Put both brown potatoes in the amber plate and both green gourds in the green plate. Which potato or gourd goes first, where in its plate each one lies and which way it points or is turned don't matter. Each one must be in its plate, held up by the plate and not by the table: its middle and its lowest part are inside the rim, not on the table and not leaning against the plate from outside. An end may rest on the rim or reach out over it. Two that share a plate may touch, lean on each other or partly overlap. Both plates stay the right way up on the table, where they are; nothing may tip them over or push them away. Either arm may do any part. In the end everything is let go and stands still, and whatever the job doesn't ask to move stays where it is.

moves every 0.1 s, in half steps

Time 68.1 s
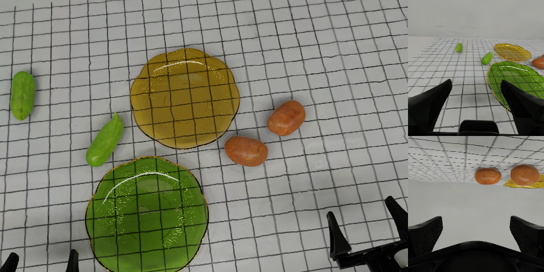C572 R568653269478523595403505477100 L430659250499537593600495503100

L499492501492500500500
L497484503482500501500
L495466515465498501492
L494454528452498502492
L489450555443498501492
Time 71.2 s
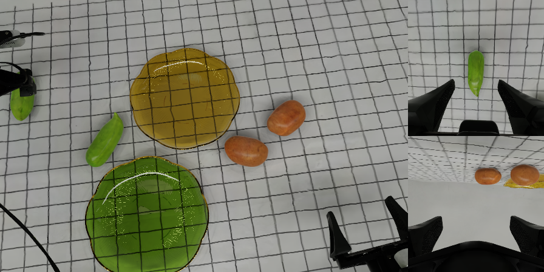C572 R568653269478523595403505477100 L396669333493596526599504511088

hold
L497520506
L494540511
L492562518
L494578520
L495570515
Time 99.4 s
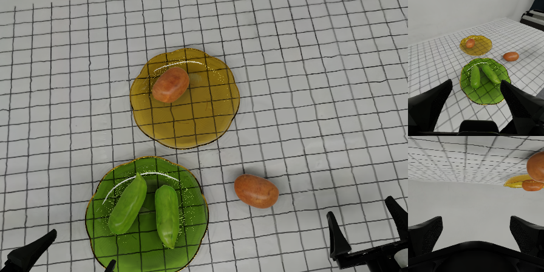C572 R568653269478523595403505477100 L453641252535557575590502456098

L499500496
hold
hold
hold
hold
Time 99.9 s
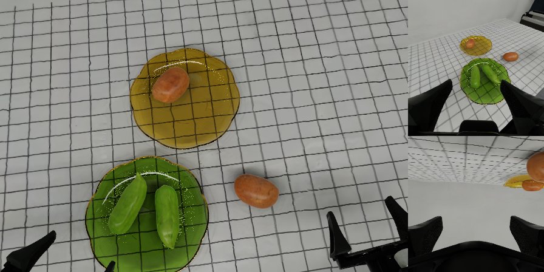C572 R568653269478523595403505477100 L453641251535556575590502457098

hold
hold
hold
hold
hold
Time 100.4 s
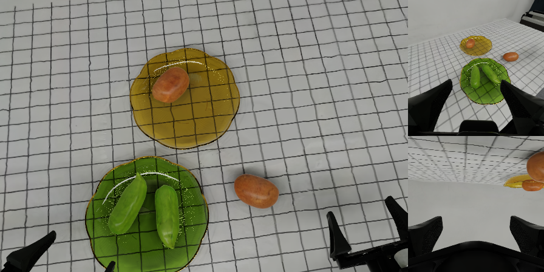C572 R568653269478523595403505477100 L453641251535556575590502457098

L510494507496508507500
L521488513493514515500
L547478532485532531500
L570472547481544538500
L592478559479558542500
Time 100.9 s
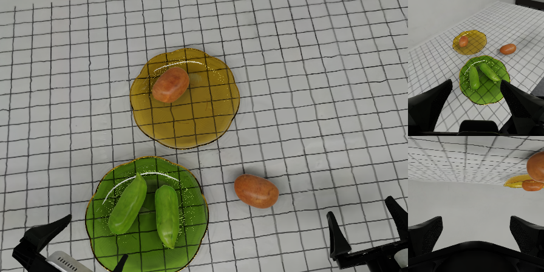C572 R568653269478523595403505477100 L461638257536569563579513441098

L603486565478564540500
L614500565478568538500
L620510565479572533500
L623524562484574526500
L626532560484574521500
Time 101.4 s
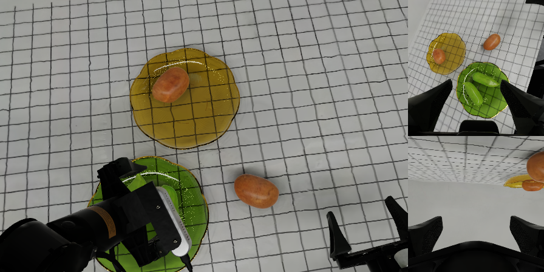C572 R568653269478523595403505477100 L484640271537587532538518409098

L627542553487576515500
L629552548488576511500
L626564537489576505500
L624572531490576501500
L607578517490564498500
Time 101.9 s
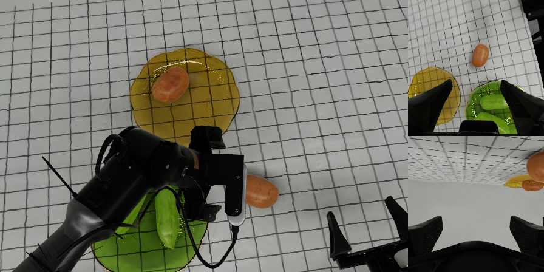C572 R568653269478523595403505477100 L509654282540592505486511402098

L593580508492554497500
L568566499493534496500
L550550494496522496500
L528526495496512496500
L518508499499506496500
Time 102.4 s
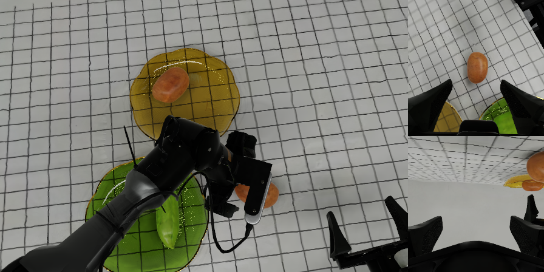C572 R568653269478523595403505477100 L519666282539592493466507406098

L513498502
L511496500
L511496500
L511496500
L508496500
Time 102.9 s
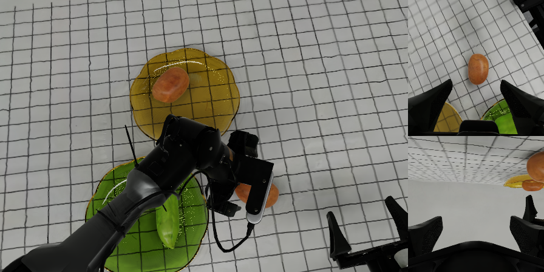C572 R568653269478523595403505477100 L520666282540591493466508406098

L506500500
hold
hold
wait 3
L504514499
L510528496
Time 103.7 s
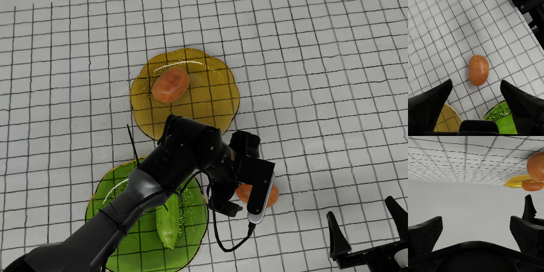C572 R568653269478523595403505477100 L521667282541591492465508407098

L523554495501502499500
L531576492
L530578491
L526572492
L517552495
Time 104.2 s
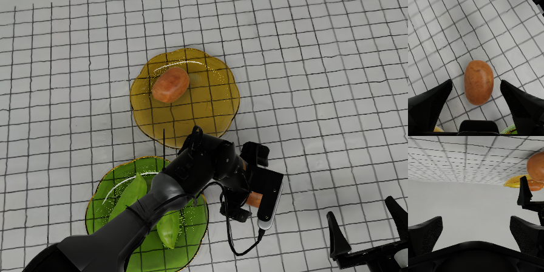C572 R568653269478523595403505477100 L527679280542591492464508407098

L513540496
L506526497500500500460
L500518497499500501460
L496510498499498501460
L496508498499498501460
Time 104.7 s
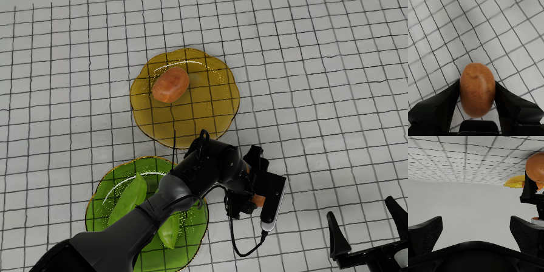C572 R568653269478523595403505477100 L529683280542590492464508407059

L496506498501498501460
L496506498501500501460
L496484498500500500460
L496462498499500501460
L488424508
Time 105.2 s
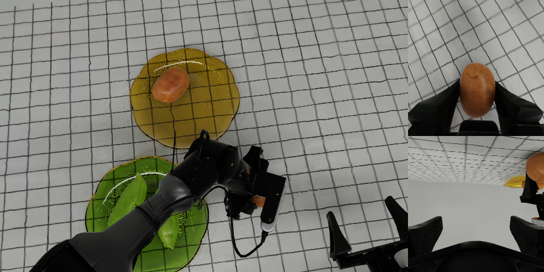C572 R568653269478523595403505477100 L529682280541591491464508407059

L482390522
L475390532
L468408536
L473446523
L481472512
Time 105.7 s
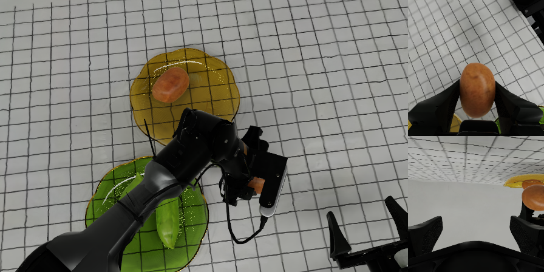C572 R568653269478523595403505477100 L526667284542590491464508407059

L487484507
L491484505
L491484505
L493484504
L496486504
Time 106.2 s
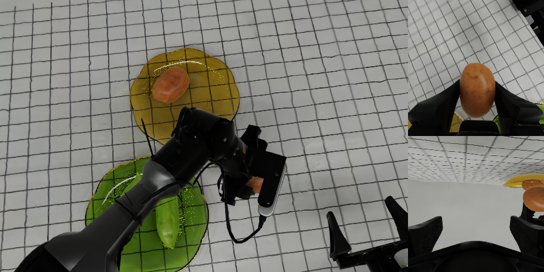C572 R568653269478523595403505477100 L525666284541591491464507407059

L496490504
L497494503
hold
hold
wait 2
L493500513500488503490
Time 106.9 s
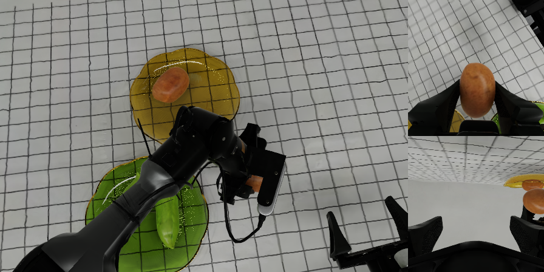C572 R568653269478523595403505477100 L525665285541591492464508407059

L488500525500476506490
L475500549500452508490
L466498568501434510490
L457496585501418510490
L452494595503410509490
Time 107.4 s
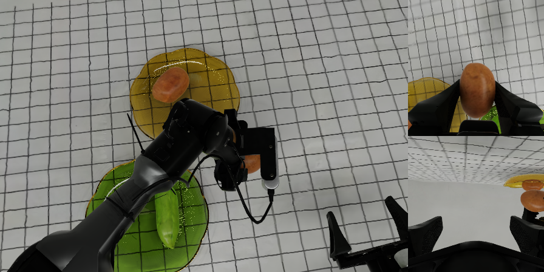C572 R568653269478523595403505477100 L518664295534594505502505400059

L449494598504406504490
L447498598504406502490
L445506596504406499490
L444508595506406497490
L444514592509408492490
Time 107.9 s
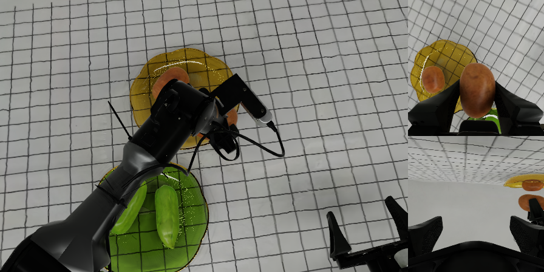C572 R568653269478523595403505477100 L506662313521594527563508423059

L447516589512410489490
L459546575513426488490
L470572564512442489490
L483590541507468493490
L494598522503484497490
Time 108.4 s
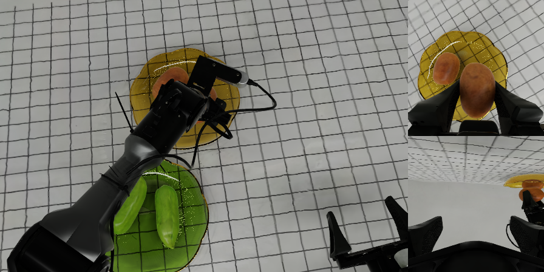C572 R568653269478523595403505477100 L498672325512591540591507459059

L500582508
L503562506
L504538504
L504524504
L504518502
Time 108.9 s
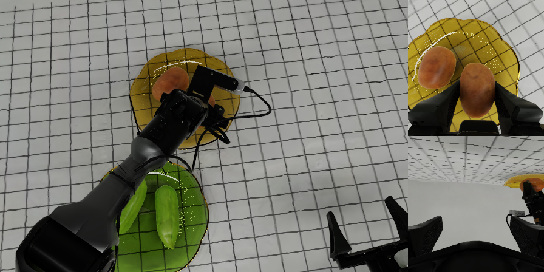C572 R568653269478523595403505477100 L498679326511591541592506461059

L504516502
L503516500
L503516500
L503514500
L501510501
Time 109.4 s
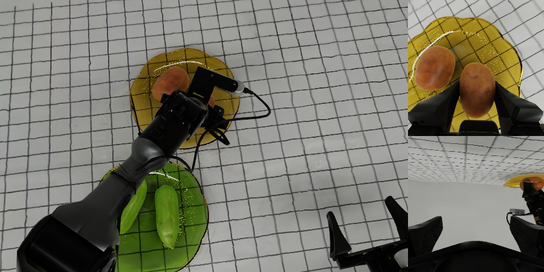C572 R568653269478523595403505477100 L498681326511590541592507460059

L500506500
hold
hold
hold
hold
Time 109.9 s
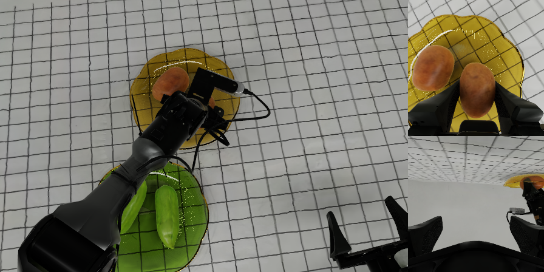C572 R568653269478523595403505477100 L498682326511590541591507460059

L500498500501500499518
L500496500501500499518
L499476493500500500514
L496454484
L488414464500500500505
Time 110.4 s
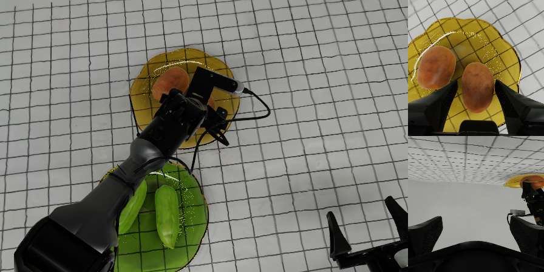C572 R568653269478523595403505477100 L497678326511590542592507460077

L483382447500500500505
L475378433499500501507
L471388426497502500505
L472424433496502501507
L476454443494502503505
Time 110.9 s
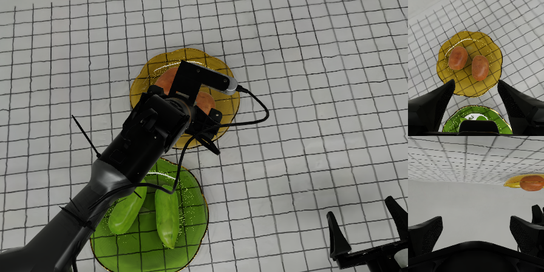C572 R568653269478523595403505477100 L492655315512589544592507461088

L488480462494502503500
L496494476
L500500486
L502502487
L502500487
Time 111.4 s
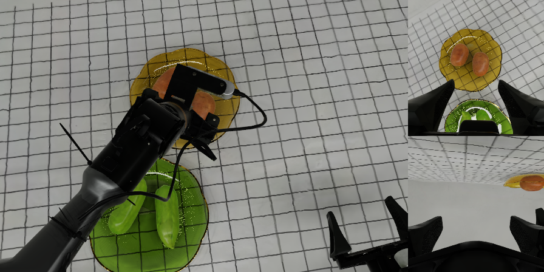C572 R568653269478523595403505477100 L491654313511590543592507461089

L502500487
L502500490
L502500493
L502500496
hold
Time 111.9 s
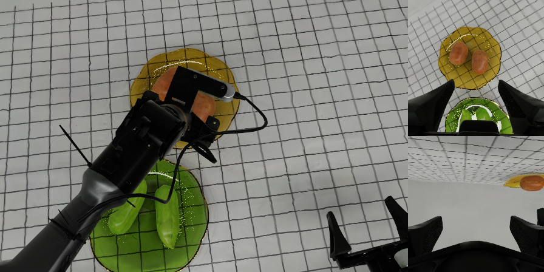C572 R568653269478523595403505477100 L491654311511590542592507460089

hold
hold
hold
hold
hold
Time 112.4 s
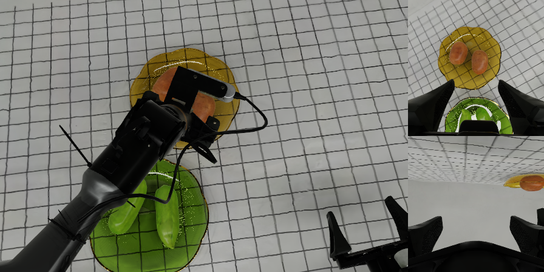C572 R568653269478523595403505477100 L491654311511590542592507460089

hold
hold
hold
hold
hold
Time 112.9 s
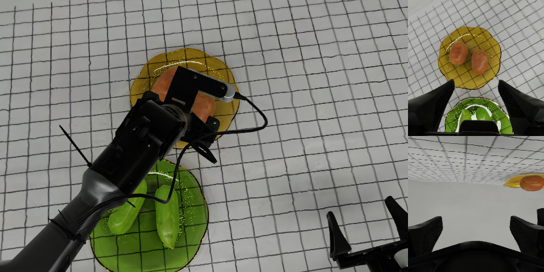C572 R568653269478523595403505477100 L491654311511590542592507460089

hold
hold
hold
hold
hold
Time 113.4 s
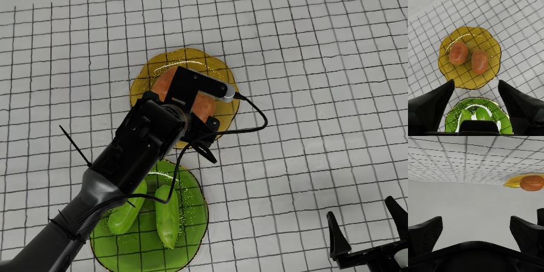C572 R568653269478523595403505477100 L491654311511590542592507460089

done
